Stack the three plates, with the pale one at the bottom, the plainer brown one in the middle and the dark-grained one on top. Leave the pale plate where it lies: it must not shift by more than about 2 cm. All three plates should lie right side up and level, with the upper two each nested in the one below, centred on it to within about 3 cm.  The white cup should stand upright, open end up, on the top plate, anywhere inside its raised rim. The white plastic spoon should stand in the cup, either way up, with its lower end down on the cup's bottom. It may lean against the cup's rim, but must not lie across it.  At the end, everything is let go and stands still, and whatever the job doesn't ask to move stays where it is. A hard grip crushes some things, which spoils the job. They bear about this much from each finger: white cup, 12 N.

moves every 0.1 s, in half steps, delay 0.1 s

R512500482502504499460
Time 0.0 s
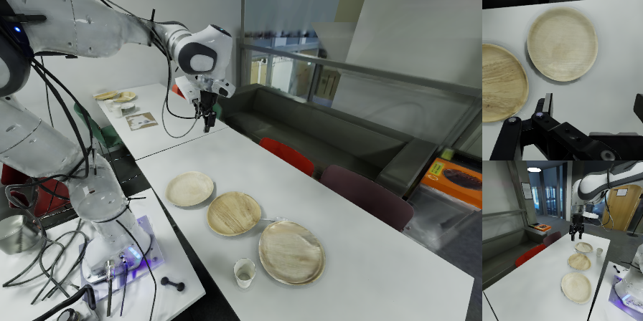C538 R460597429471595508451478585087e388518346

R523500462506508498460
R536502438510514497460
R545504418512516497463
R548506412515516494472
R545510410515516494481
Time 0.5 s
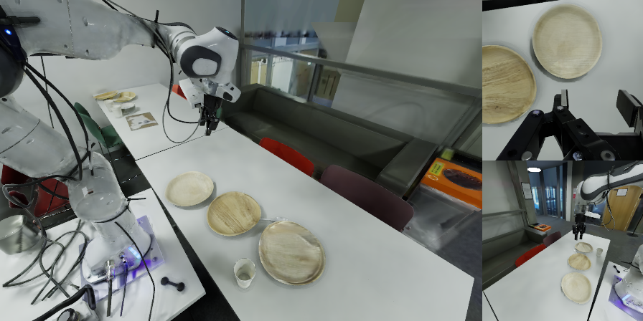C538 R465597422471595513457475587053e387519344

R544516413515518494490
R542520413514518492500
R529518435512512492500
R529522435512512492500
R531526433512514492500
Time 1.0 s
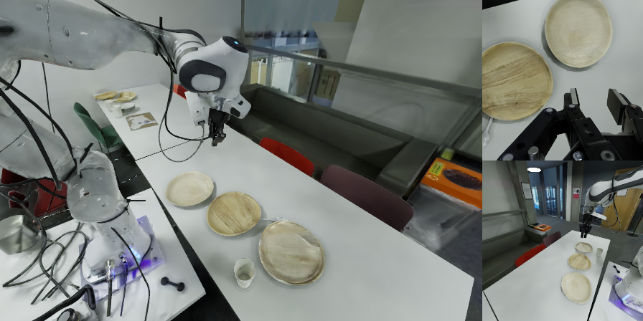C538 R474600407475594523467470589038e383519340

R539532425514516492500
R530526437512512492500
R531530439513512494500
R531534439513514494500
R535542434515516494500
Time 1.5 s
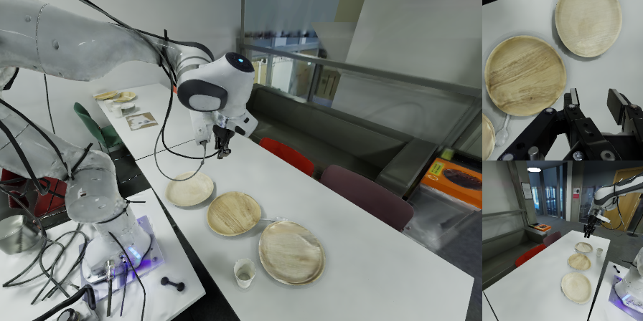C538 R481605395479593530475465590038e382520339

R529534448513512494500
R529538448515514494500
R533540449515514494500
R540548443517516493500
R532540453513512496500
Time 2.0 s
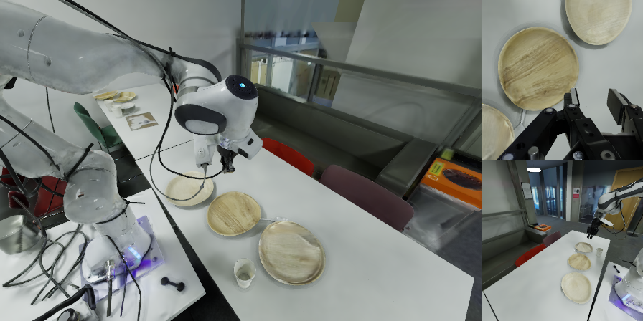C538 R486612384484591538482460590038e382520338

R536544450513514496500
R539546447513514496500
R545552439515516494500
R538542450511514495500
R539544447511514495500
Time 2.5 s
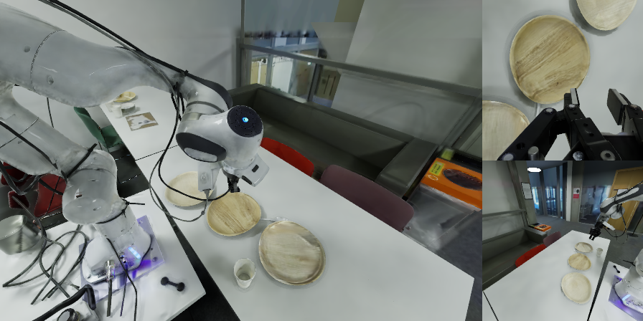C538 R492620375489589544489455588038e386520338

R541546447513516494500
R547550439515516494500
R537542448511514495500
R540544443509514495500
R546544441511514495500
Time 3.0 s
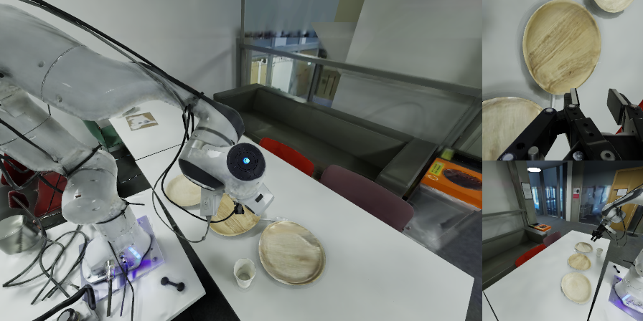C538 R498629364495585552497448585038e394519339

R552548435511516495500
R546540443509512495500
R550544440507514496500
R553546437509514495500
R558550427509516495500
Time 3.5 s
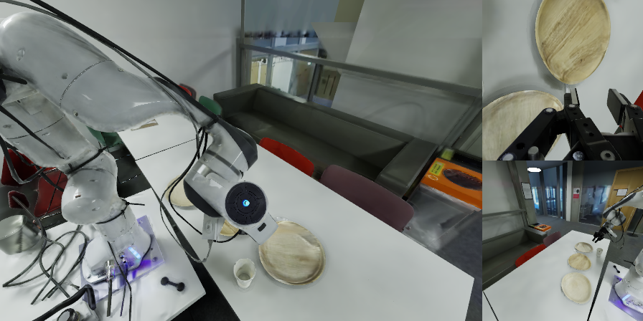C538 R504636354502582558504442582038e404519341

R549542438507512496500
R547544437508512498500
R549544438510512497500
R553546431512514497500
R543538440510510497500
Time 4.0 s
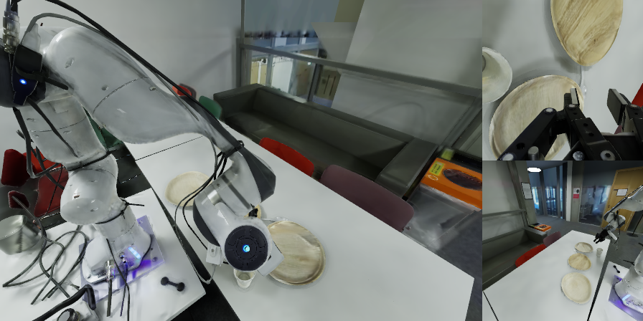C538 R511645344510579561512438578038e418521346

R545542437510510497500
R548544436512512497500
R553548429513514496500
R543540440509510495500
R545544437509510495500
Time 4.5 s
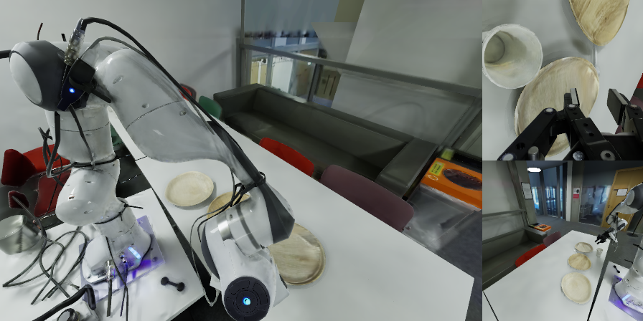C538 R517652333516574565518433572038e433527348

R550546440511512495500
R556548434513514496500
R547540445512510497500
R545542446512510497500
R545538452511508495500
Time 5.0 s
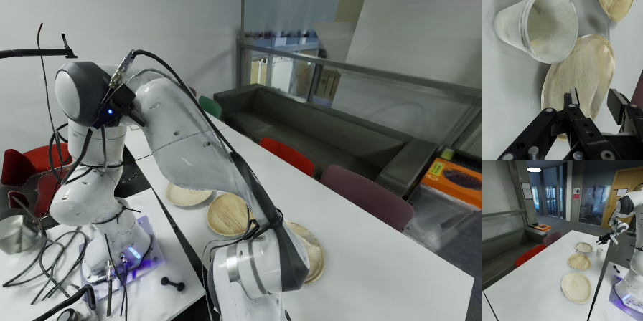C538 R523660322523571567524429567038e446536345

R544534456509508495500
R540530459509508495500
R536524465509506495500
R528514475507504494500
R526510480507502494500
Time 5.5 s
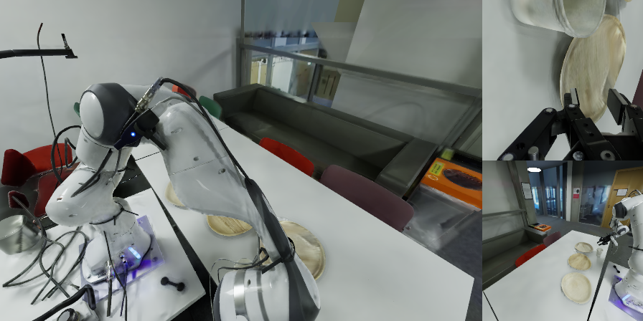C538 R528667314527568568527427562038e454543342

R522508483505502495500
R523506485507502494500
R522506483507504494500
R522508483507504494500
R520508484505504495500
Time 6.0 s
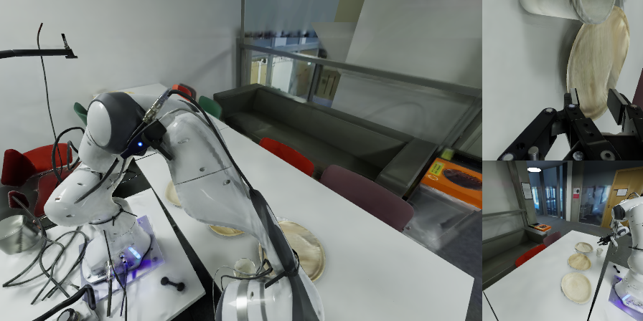C538 R530669311529567569528426560038e457546340

R519506486505502495500
R516502491505500495500
R515498496505500495500
R513496496505500495500
R512494499505500495500
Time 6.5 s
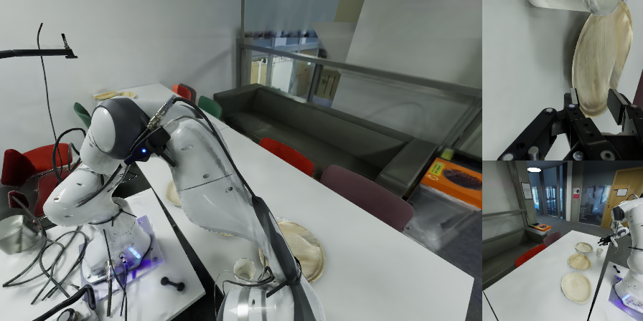C538 R531670310530566569529425560038e458548338

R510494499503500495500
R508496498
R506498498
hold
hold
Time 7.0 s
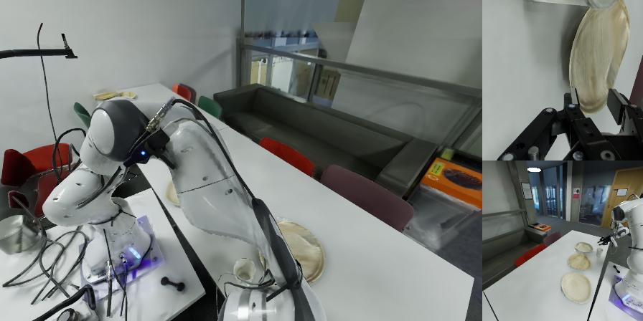C538 R532670309532565569527424559038e458549337

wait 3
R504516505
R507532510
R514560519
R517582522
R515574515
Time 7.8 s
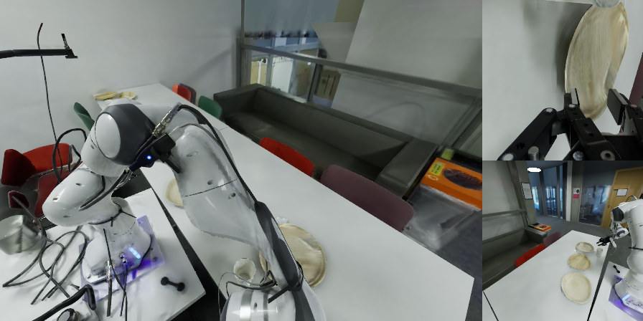C538 R534673312532563571527423557038e460551337

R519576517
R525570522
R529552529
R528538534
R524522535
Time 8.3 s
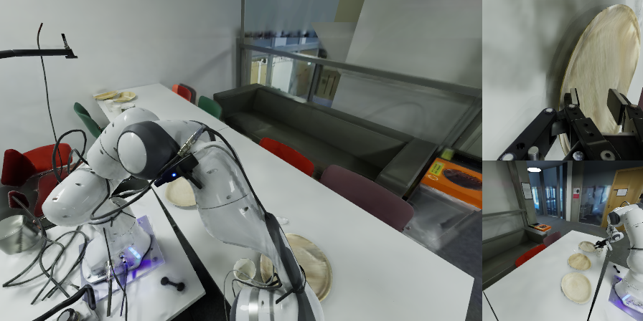C538 R537685318531562572527422557038e465558338

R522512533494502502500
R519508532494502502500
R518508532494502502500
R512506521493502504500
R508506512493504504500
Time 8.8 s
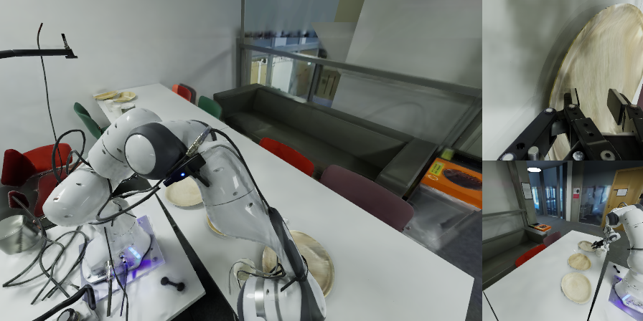C538 R541687325532562572525421556038e466559340

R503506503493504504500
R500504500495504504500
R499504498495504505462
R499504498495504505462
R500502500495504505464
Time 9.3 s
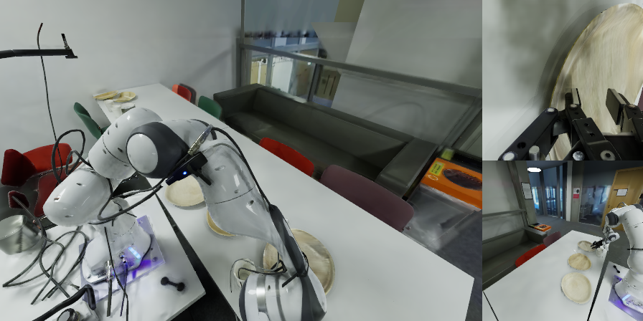C538 R542687326532563571525422557031e466559341

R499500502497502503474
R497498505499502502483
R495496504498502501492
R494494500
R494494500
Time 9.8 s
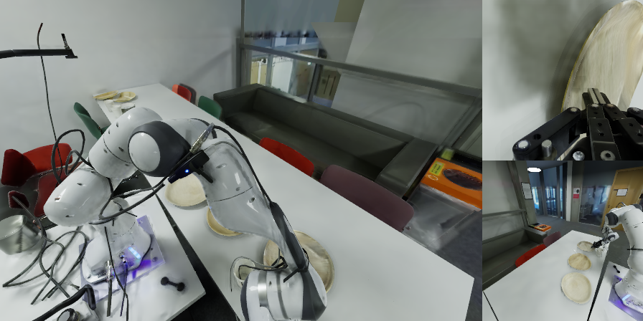C538 R542689326531565570528424559000e466559342

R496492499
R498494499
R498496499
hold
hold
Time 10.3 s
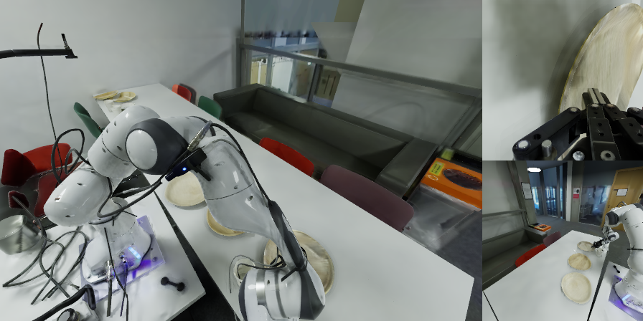C538 R542687326532565569528424558000e465557342

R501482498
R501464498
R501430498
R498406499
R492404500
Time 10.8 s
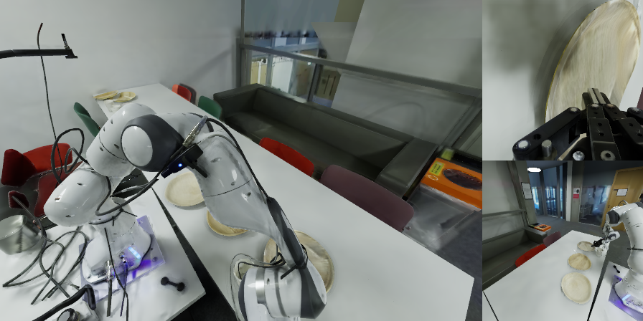C538 R543683326534564569527423558000e464555342

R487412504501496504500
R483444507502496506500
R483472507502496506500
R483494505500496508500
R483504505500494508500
